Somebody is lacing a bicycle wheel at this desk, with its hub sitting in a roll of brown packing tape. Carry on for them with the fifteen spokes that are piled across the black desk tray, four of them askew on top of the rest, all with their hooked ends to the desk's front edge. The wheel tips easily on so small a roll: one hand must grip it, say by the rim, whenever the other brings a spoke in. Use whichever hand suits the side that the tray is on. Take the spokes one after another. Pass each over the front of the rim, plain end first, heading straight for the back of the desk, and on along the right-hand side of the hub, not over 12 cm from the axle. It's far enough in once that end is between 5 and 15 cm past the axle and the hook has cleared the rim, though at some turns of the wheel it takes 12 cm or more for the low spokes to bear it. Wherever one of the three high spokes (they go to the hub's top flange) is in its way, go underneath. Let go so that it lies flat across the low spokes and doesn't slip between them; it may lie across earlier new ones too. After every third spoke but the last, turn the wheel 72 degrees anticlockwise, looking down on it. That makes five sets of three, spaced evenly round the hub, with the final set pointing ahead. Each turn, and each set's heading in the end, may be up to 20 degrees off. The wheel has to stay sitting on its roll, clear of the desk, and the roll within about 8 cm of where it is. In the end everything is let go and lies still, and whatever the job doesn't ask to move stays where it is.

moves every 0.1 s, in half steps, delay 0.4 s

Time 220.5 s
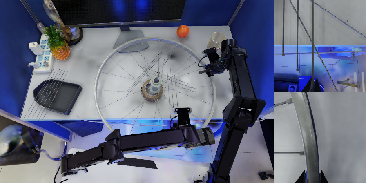C566 R587709370490596527595501532013 L545710299503585552600496501001

L497496506506500503500
L495496507506500501500
L495498507506500501500
L499494506
L502490504
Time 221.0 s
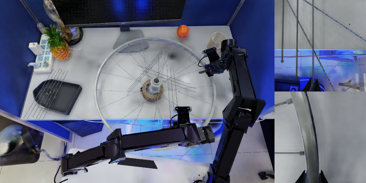C566 R587709370490596527595501532013 L545710301502585552600498501001

L502492502
L500494502
hold
hold
hold
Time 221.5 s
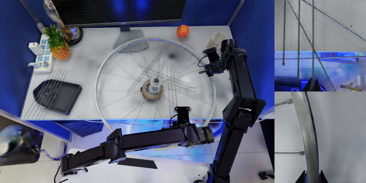C566 R587709370490596527595501532013 L544711302501584554600499501001

hold
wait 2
L500500500500500500514
L500500500500500500510
L500500500500500500506
hold
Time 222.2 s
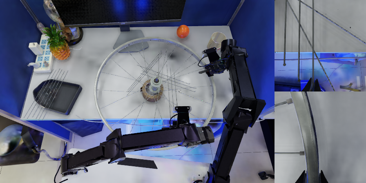C566 R587709370490596527595501532013 L544710302501584555600498501001

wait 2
L499468492499502494500
L501438486501502486500
L504412481500502478500
L506408477500502476500
L504448483497500486500
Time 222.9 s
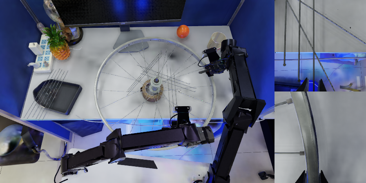C566 R587709370490596527595501532013 L544710302501584555600498501011

L503486490496500496500
L499510492
L499514494
L502512496
L502512496
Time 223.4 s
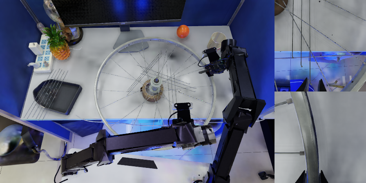C566 R587709370490596527595501532013 L545691299514582556599484499011

L502510496
L502504498
hold
hold
hold
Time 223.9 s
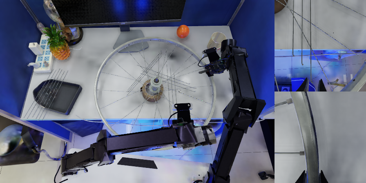C566 R587709370490596527595501532013 L545692299513583555599485499011

hold
R500500500500500500532 L470500501
R500500500500500500532 L440500502500502500500
R504498504502502500524 L454490503
R519476508504506496505 L456484507501504494500
R521454506504506496500 L442492504
R512444501502506496500 L430490503500506500500
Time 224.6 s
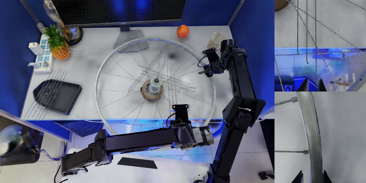C566 R584709369487596525594503535039 L538695298510584554599488499011

R510468497498506496500 L458488504
R504484476498514496500 L456494503
R497492454498524498500 L442498502502504500500
R495482448502530498500 L428494503502504502500
R500478478506522495500 L456492505
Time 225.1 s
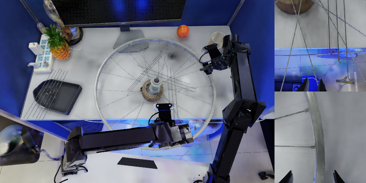C566 R585700370488595528594501534043 L526693299512584553599487498011

R499494474504524496500 L456494505500504500500
R497508456502528496500 L440498504500506500500
R494504446502532496500 L426496504500506500500
R501496474504524496500 L456496503
R501500472504526498500 L458498502502504500500
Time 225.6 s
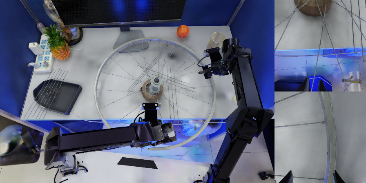C566 R583698359492596527598502520043 L511693299512584553599489496011

R497506456504530498500 L442500502500506502500
R494504446504534496500 L426496504500506502500
R499500472504524496500 L454498503
R501502472504524496500 L454500503
R497506456502528496500 L440502502500506502500
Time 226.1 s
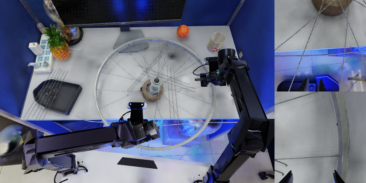C566 R580698348497596527600502504043 L498692299513584553599489493011

R492504445502534496500 L426500504500506502500
R499502470504526496500 L454502501500506502500
R503502470504526496500 L454502501500506504500
R498504458502530496500 L440504502500506504500
R494504444502534496500 L424502504500506504500
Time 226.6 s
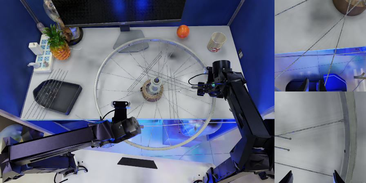C566 R575699334504596527599501484043 L481692300513584552599490491011

R500504464502524496500 L452504501500506504500
R502504464502526496500 L454504499498506504500
R497506454502530496500 L440506500498506502500
R494506442502534496500 L426506502500508504500
R502504464502526496500 L454506499500508504500
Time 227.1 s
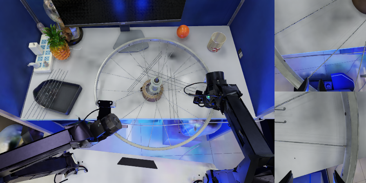C566 R572699324508596527595500469043 L468692300513584552599491489011

R502506464500526496500 L454506499498508504500
R497506454501530494500 L440506502498508504500
R494506440499534494500 L428506501498508504500
R502504464501526494500 L456506499498510504500
R504504463501526494500 L458508498498512504500
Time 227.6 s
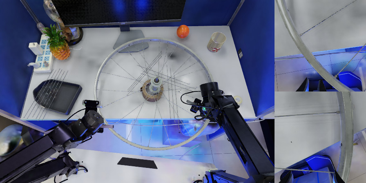C566 R569700313513596525589501454043 L455692301514585552599492487011

R499506454501530494500 L444508502500510502500
R496506440499534494500 L432508501500510504500
R502504462501526494500 L462506500500512502500
R505504467501526494500 L462508500500514502500
R502504462503528494500 L446508502500512502500
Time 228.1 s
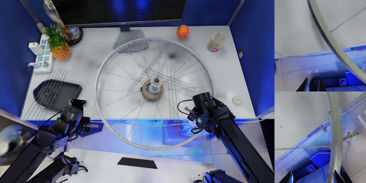C566 R566701302517596523579500439043 L440693301513585551599493486011

R499504452501530494500 L434508503500512504500
R505502469501522492500 L464506504500514502500
R511502491501514492500 L462504506502516500500
R514502503503508492500 L446504508504512500500
R513502505503504494500 L435506509504512502500
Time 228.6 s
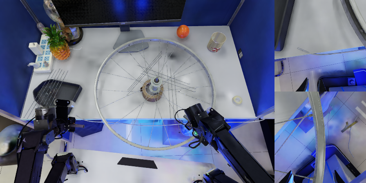C566 R563701290521596519568500426043 L424694302511586550599495486011

R513500505503504494500 L463502508504514502500
R511500507503504494500 L461504510506514501500
R509500505502504496500 L445506510506510501500
R504500504 L431510511504510504500
L457502512506510503500
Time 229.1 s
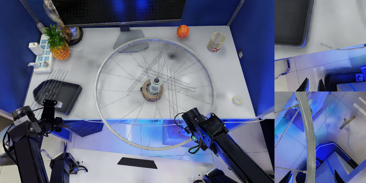C566 R562702287523596517563499422043 L411697302513587548598495482011

L457506514508510503500
L447512515506510501500
L441516514506508503500
L455510515506508503500
L465510514506508501500
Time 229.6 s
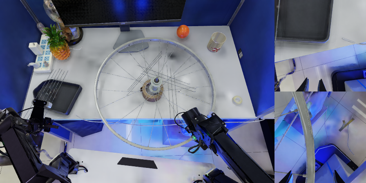C566 R564702288525595518562498421043 L397700303514587547598496478011

L473512513506506501500
L477514512506506501500
L483510514506504501500
L485506512506504501500
L487504511506504499500
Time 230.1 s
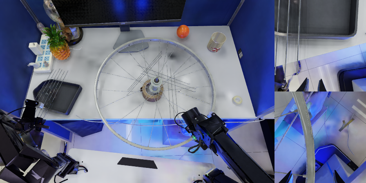C566 R564702288525595517562498421043 L387704304514588546597497476011

L489506509506504499500
L489506509506502499500
L489504511506502499500
L493502511506502499500
L499498508506504501500
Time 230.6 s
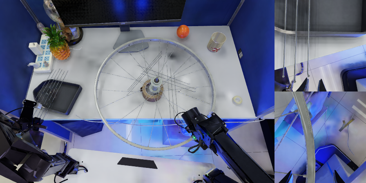C566 R564702288525595518562498421043 L383707305514588546597498474011

L501496508506504499500
L503496506506502499500
L503496506506502499500
L503496506506502497500
L503498506
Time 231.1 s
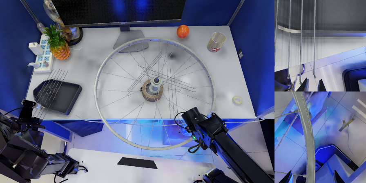C566 R564702288525595518562498421043 L381709305514588546596499474011

hold
hold
hold
R500516502 L503512512
R498530502 L506520519
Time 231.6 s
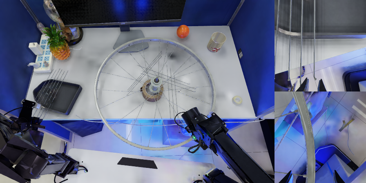C566 R564702288525595518562498421043 L381708306515587548596498473011

R498534502 L506524521
R498520502 L501514512
R498516502 L499512508
R498518500 L501514508
R500520498 L503516508
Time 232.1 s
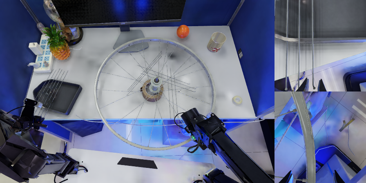C566 R563706288525595517562498421043 L382711309516586549596499471011

R500518500 L501514508
R498516500 L501514508
R498518500 L501516506
R500514498 L498512504
R500508498 L496508500
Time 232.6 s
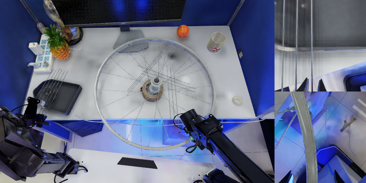C566 R563709289525595518562499421043 L383713311516586549596499471011

R500504498 L498506498
R500504498 L498504496
R500504496 L498504496
R502502496 L498504496
L498504496
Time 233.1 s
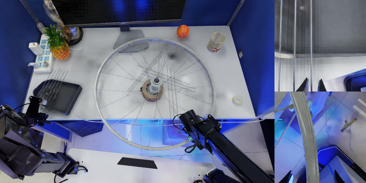C566 R563711289525595518561499421043 L383715313516586549596498471011

L498502498
hold
hold
R500500500500500498460 L500500500500500500489
R500500500500500498460 L500500500500500500489
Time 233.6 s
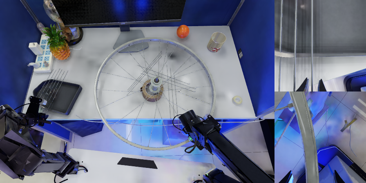C566 R563712289525595518561499421043 L383715313515586548596499472011

R500500500500500500472
R500500500500500500488
R500500498500500500488
R502500498498500498488
L500484500
